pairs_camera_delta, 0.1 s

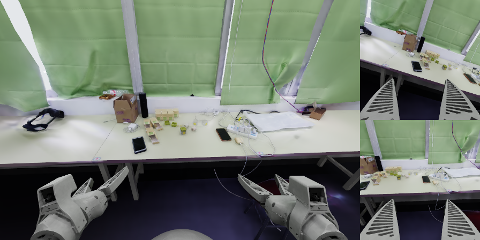R 271 201 502, -2 -14 99, 100 2 3, 119. L -245 191 499, -2 -16 99, 95 -32 -3, 119. Base. Head 0 30. Camera 639, 1 -86 -50

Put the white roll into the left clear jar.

L: grip=-1 | base forward=+9 left=+0 turn_left=+0.0
